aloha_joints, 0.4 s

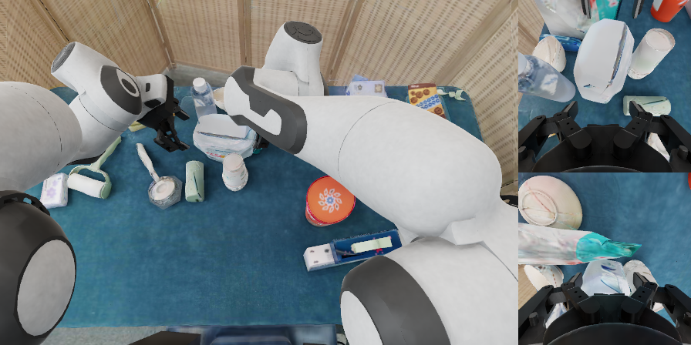R joints 15 33 7 -98 14 131 47, 618 32 118, -7 24 -97, -99 -16 3, 85. L joints 0 25 5 -115 -43 132 72, 604 218 108, 6 -47 -88, -99 -16 2, 85. Camera 220 1 830, 37 2 -93, 7 -100 1
[-0.004, 0.429, 0.096, -2.003, -0.756, 2.295, 1.248, 1.00, 0.254, 0.579, 0.129, -1.710, 0.249, 2.291, 0.819, 1.00]

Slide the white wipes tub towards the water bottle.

[-0.012, 0.524, 0.066, -1.968, -0.795, 2.379, 1.283, 1.00, 0.255, 0.606, 0.137, -1.745, 0.260, 2.387, 0.799, 1.00]
